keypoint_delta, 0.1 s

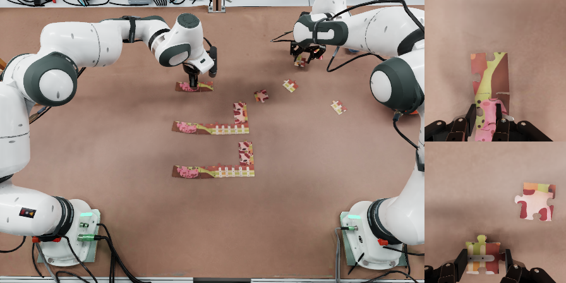R 370 1002 752, 0 100 -1, 98 0 -20, 54. L -91 1024 650, -1 100 -2, 0 -2 -100, 30. Camera 1038, -1 94 35, 100 2 0

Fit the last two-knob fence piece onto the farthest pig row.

R499500501514501499491500503 L500496490503499491502501500
